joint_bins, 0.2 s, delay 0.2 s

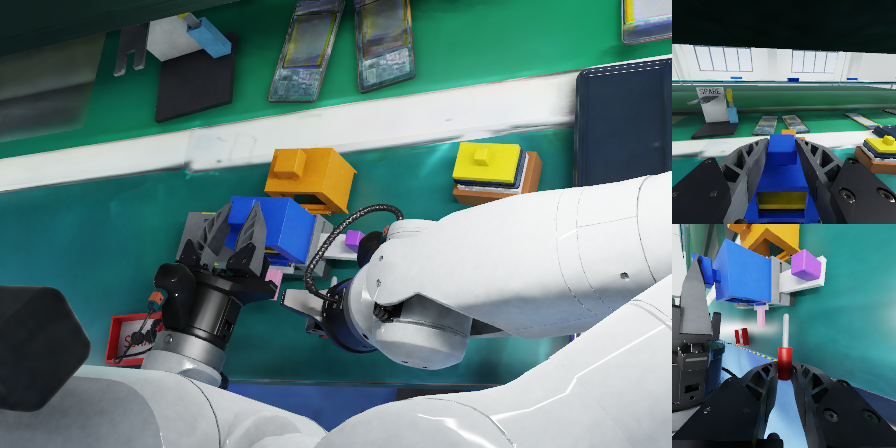R joints -16 -44 -28 -134 146 -9 -25, 184 76 86, 3 72 -69, -3 -69 -72, 15. L joints 105 -21 -27 -135 -21 -22 69, 300 180 137, 99 -5 -16, -5 -100 1, 30. Camera 19 -339 817, 32 48 -82, 17 -88 -45

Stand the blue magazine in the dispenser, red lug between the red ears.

128 128 128 128 128 128 128 0 128 127 128 130 128 127 127 0
